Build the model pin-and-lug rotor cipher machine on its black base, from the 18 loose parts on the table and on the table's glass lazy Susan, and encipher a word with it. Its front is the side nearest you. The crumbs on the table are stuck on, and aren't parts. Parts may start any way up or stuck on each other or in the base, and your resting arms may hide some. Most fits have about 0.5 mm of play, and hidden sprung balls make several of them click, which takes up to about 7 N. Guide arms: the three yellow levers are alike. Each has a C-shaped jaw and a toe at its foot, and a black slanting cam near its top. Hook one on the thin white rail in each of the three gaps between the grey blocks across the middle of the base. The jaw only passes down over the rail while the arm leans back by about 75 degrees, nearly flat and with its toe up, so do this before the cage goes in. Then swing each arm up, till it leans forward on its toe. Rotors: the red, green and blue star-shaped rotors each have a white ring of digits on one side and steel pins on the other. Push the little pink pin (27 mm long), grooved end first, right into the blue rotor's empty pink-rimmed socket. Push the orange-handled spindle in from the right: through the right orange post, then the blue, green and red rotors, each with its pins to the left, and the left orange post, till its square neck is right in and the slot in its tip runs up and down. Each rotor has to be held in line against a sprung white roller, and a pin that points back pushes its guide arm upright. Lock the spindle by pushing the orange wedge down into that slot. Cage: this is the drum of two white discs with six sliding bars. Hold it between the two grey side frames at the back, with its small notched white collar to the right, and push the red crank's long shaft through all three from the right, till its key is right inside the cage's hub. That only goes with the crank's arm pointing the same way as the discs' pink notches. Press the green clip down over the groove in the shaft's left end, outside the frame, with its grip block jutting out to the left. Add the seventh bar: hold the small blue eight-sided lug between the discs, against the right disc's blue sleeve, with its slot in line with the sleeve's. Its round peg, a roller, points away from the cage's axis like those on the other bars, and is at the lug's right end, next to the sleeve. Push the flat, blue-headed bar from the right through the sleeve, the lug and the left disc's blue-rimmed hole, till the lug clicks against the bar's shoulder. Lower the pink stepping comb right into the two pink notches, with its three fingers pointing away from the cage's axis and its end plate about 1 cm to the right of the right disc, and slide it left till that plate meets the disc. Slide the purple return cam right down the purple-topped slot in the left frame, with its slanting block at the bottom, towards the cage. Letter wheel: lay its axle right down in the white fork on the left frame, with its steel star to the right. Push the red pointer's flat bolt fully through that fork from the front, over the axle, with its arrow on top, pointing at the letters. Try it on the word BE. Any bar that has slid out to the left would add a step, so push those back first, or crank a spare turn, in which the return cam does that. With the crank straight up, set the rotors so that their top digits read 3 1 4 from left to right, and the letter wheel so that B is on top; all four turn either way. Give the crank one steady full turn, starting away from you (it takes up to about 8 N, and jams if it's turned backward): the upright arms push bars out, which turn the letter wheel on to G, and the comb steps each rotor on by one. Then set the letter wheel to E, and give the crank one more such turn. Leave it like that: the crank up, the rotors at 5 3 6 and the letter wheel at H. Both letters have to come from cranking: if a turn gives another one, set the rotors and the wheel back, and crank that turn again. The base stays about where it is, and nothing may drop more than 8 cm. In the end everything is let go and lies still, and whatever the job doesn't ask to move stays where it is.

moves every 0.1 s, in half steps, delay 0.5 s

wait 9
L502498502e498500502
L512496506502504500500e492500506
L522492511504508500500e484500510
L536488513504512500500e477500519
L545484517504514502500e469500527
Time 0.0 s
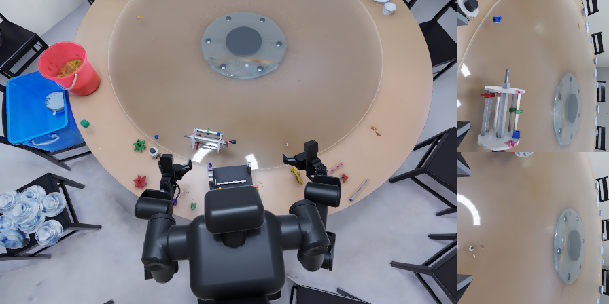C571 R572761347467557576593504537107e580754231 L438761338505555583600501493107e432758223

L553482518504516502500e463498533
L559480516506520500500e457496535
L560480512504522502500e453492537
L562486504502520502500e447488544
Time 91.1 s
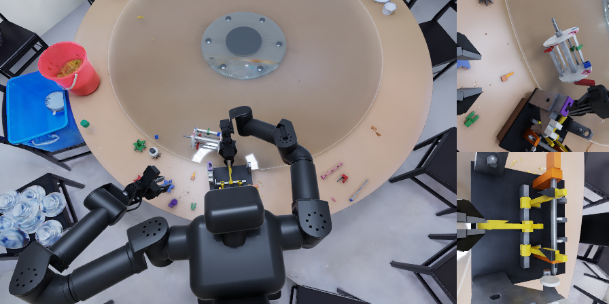C571 R498788335505586449400501492008e555710326 L426764309542582540570499428037e377673220

hold
hold
hold
R500496498508500502506
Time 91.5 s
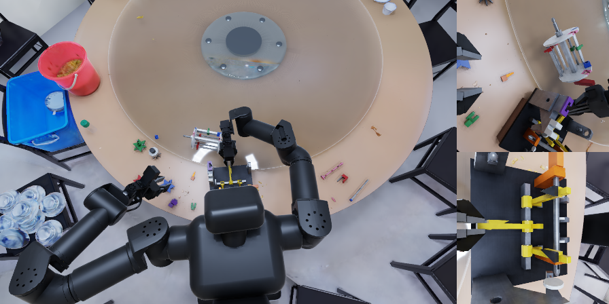C571 R498790335505586449400501492008e555711325 L426764309542582540570499428037e377673220

R500492496516500502500
R500486494518500503500
R500486494518498503500
R500486492518498501500
R500486492520498501500
R502486490520500503500e542488497
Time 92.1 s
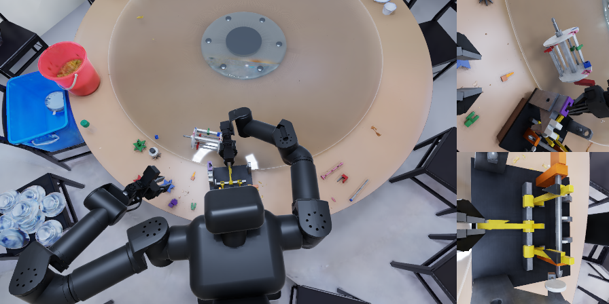C571 R498791335505588453400501492008e557710326 L426764309542582540570499428037e377673220

R502486490518500503500e538494497
R500486488516500502500
R500486488518498501500
R500488488518498503500
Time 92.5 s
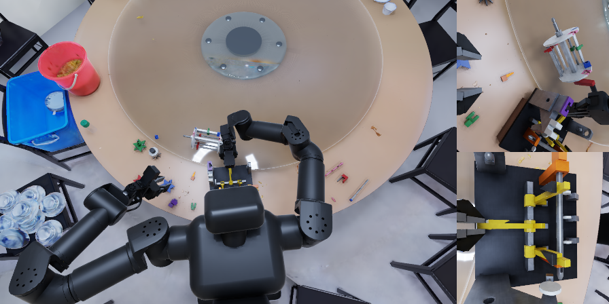C571 R498788334504594466400501492008e565703327 L426764309542582540570499428037e377673220

R500488488518500503500
R500488488518500501500
R502488486518498501500
R502488484518498501500
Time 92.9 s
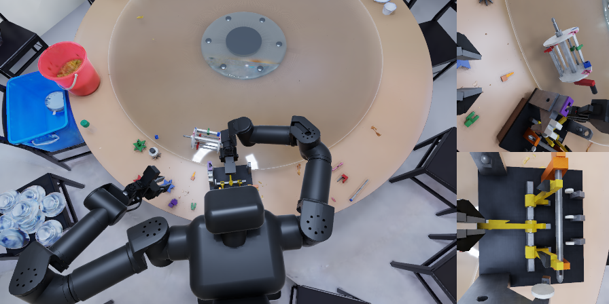C571 R498786333502598480400501492008e573701327 L426764309542582540570499428037e377673220

R502488484518500501500
R502490484518500501500
R501490482518498501500
R503490480514498502500
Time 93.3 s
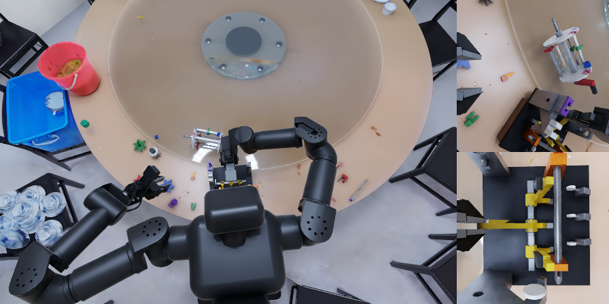C571 R498783332501600494400500492008e577698326 L426764309542582540570499428037e377673220

R503490478508500502500
R503490476
R503490472
R503490470
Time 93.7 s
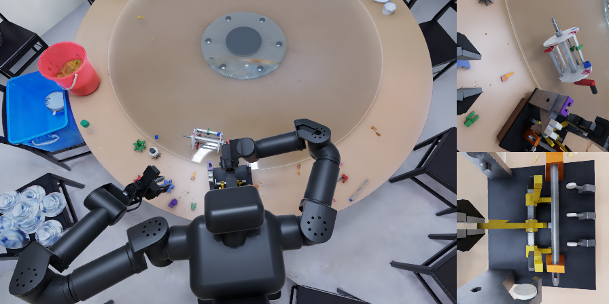C571 R498781329500600509400500492008e579697326 L426764309542582540570499428037e377673220

R501492470
R501494472
R503496472
R503496470
